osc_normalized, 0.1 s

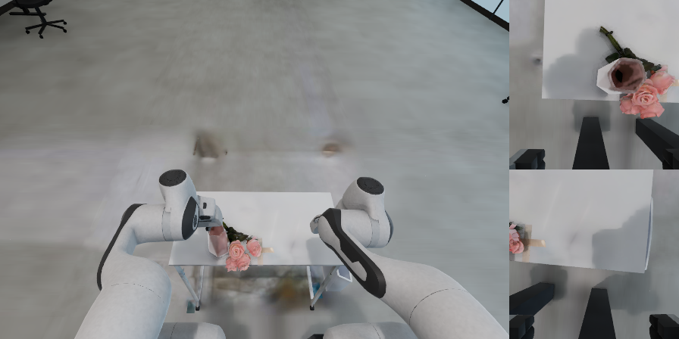R 331 -230 328, 1 6 -100, 10 -99 -5, 78. L 337 255 339, -1 -4 -100, 5 -100 4, 78. Camera -62 66 1134, 64 -2 -77, 0 -100 2

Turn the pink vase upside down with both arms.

[0.015, 0.075, -0.003, 0.081, -0.029, 0.072, -1.00, 0.020, 0.017, -0.027, -0.064, 0.070, 0.058, -0.99]
